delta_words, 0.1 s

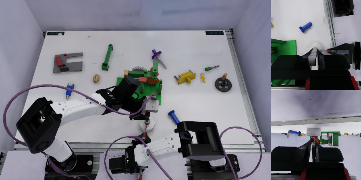R 19 902 262, 11 80 59, -98 -2 21, 11. L 37 850 334, 78 61 -13, -16 0 -99, 13. Camera 955, -2 88 48, 100 2 0

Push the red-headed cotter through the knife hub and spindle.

R right 1 down 3 away 2 ccw 1 tipright 1 close 11 L right 0 close 13
